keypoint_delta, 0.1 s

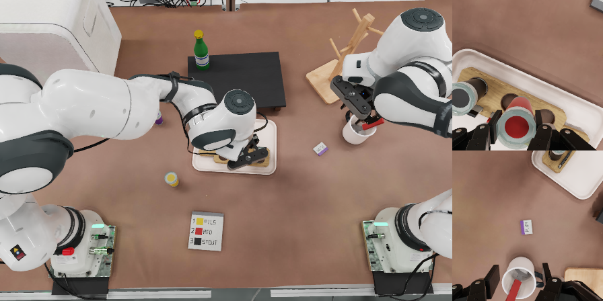R 358 775 407, 0 100 1, -57 0 82, 58. L 26 946 345, -1 100 0, -93 -1 -36, 44. Camera 1037, -1 94 35, 100 2 0

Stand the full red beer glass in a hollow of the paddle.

R500500500 L507510507539501513464500484
